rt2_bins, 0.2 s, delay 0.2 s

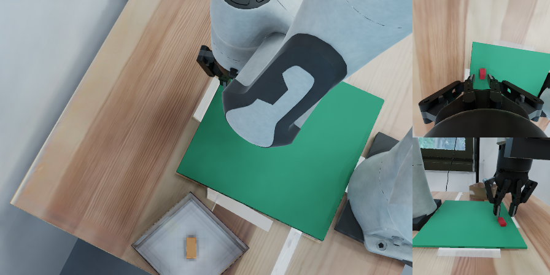R 289 -50 52, -3 1 -100, -99 -14 2, 35. Camera 181 292 1077, 11 -23 -97, -90 -44 0

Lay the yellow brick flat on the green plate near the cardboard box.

0 131 145 133 126 127 134 151
